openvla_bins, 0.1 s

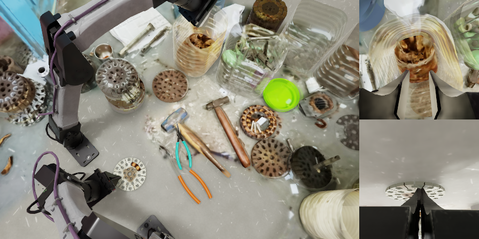R -201 191 762, 18 16 97, -59 -77 23, 0. L 66 -303 722, 55 -14 82, 60 75 -27, 30. Camera 799, 0 -33 -94

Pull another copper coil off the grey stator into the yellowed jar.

128 128 128 128 128 128 0 125 126 123 131 130 126 88
